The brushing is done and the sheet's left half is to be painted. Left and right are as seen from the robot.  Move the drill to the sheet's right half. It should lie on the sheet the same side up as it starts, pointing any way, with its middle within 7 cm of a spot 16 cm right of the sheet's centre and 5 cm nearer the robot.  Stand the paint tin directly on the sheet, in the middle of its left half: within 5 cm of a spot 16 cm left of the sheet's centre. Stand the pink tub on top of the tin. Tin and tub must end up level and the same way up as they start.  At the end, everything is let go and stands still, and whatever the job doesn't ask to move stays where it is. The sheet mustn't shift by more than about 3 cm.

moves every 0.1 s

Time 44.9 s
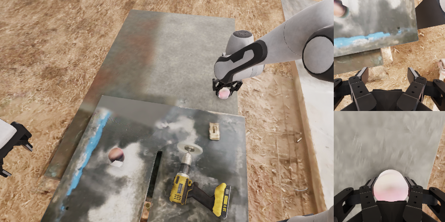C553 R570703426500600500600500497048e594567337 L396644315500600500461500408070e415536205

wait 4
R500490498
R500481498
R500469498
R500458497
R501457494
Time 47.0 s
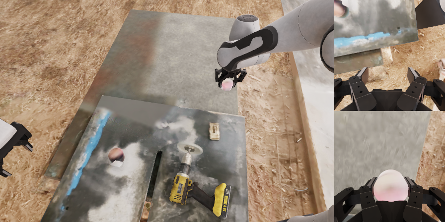C553 R570687426500600500600500497048e595559331 L396644315500600500461500408070e415536205

hold
R499502501
R499502502
R499501502
R499501502
R499501502
R499501502
R500501502
R491501495
R483500489
R472499480
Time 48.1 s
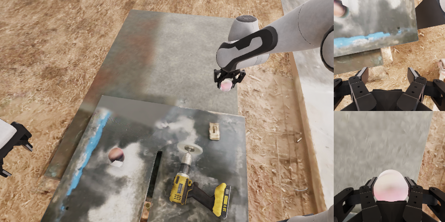C553 R568688424500600499600500496048e595559330 L396644315500600500461500408070e415536205

R466498472
R463496468
R463493467
R465492467
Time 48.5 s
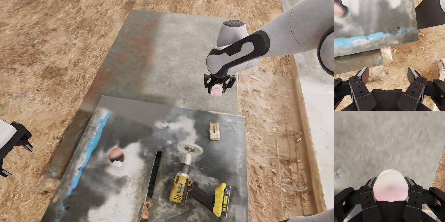C553 R555688416500600497600500496048e591557328 L396644315500600500461500408070e415536205

R467492468
R468493469
R468494469503500500490
R469494469503500500490
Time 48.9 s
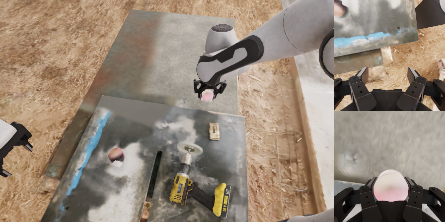C553 R545687408500600497600500496048e587555324 L396644315500600500461500408070e415536205

R468494469503500500490
R468494469503500499490
R468494470503500499490
R467494470503500500490
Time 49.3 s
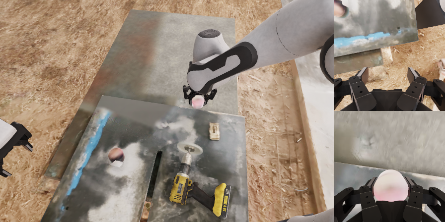C553 R532686398500600497600500495048e583552320 L396644315500600500461500408070e415536205

R466494470503500500490
R467494471503500500490
R467494471503500500490
R467494471503500500490
